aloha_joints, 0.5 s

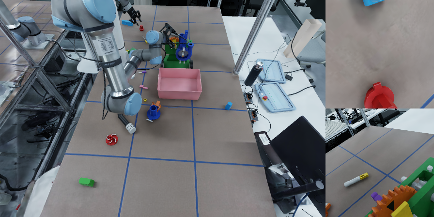R joints 27 -64 107 -35 96 42, 411 6 275, 34 76 -55, 73 -58 -36, 65. L joints 60 -34 -134 -91 -45 54, 76 596 87, 46 12 -88, 55 74 38, 48. Camera 420 -1132 1012, -3 57 -82, 100 5 0
[1.052, -0.587, -2.347, -1.589, -0.794, 0.936, 0.54, 0.467, -1.117, 1.874, -0.616, 1.669, 0.741, 0.74]

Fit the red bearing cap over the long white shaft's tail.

[1.012, -0.613, -2.324, -1.624, -0.791, 0.470, 0.55, 0.467, -1.117, 1.874, -0.616, 1.669, 0.741, 0.74]
